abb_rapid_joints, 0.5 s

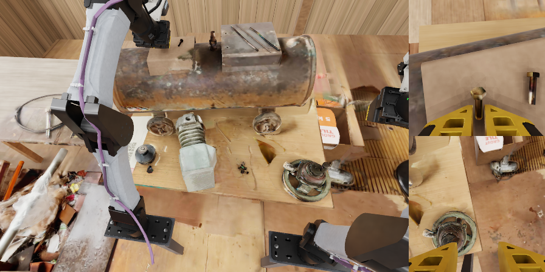R joints -24 77 96 -84 -5 -12, 254 -350 297, 43 -10 -90, -20 -98 1, 29. L joints -4 114 140 -78 0 -1, 468 215 331, 61 -6 -79, -7 -100 1, 5. Camera -90 -20 694, 54 14 -83, 14 -99 -7
T_ROB_R: MoveAbsJ [-24.3,76.8,96.0,-83.7,-5.1,-11.9], vmax, fine, tool0;
T_ROB_R: g_MoveTo 29.3;
T_ROB_L: MoveAbsJ [-4.2,114.1,140.3,-78.0,0.4,-0.5], vmax, fine, tool0;
T_ROB_L: g_MoveTo 4.9;

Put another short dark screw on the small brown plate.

T_ROB_R: g_MoveTo 29.0;
T_ROB_L: MoveAbsJ [-4.2,113.6,138.9,-76.9,0.1,-0.3], vmax, fine, tool0;
T_ROB_L: g_MoveTo 0.0;
